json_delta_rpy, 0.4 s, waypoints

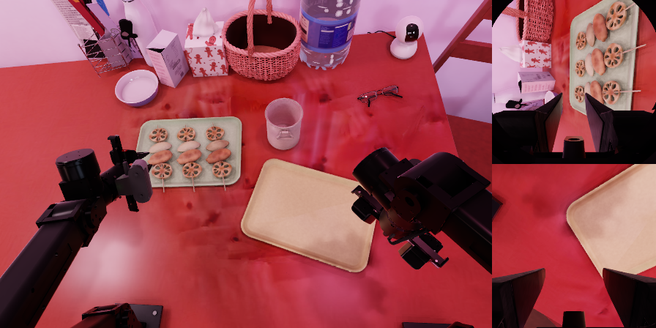R 194 -196 169, 8 -9 -99, 74 67 0, 65. L 352 305 154, 79 -24 -56, -59 -5 -81, 30. Camera 2 -4 778, 48 11 -87, 7 -99 -9

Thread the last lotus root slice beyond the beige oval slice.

{"left": {"position": {"x": 2.7, "y": -5.9, "z": 9.6}, "rotation": {"roll": -1.1, "pitch": -1.9, "yaw": -1.4}}}
